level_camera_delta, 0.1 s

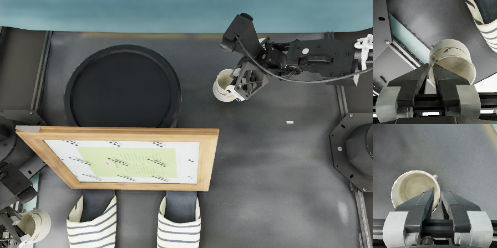R 115 588 310, -40 87 30, 54 -4 84, 7. L -378 585 -36, -4 100 6, 76 7 -64, 4. Camera 681, -1 96 29, 100 1 0

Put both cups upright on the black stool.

R497492500501499503493 L502496496498500499496
